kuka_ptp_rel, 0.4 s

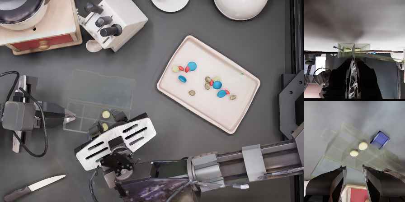R joints 14 33 -6 -29 62 -90, -10 37 49, 38 17 -91, -45 89 -2, 25. L joints 4 10 70 11 -54 -1, -4 114 36, -9 -89 -44, 99 -10 0, 1. Camera -2 19 702, 4 -12 -99, -1 -99 12

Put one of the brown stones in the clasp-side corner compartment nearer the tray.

R: PTP_REL {A1 -0.04, A2 -4.27, A3 5.36, A4 0.56, A5 -1.25, A6 -0.61}
L: PTP_REL {A1 -0.12, A2 0.42, A3 0.09, A4 -0.55, A5 -0.90, A6 0.24}
L: GRIP(0.0)
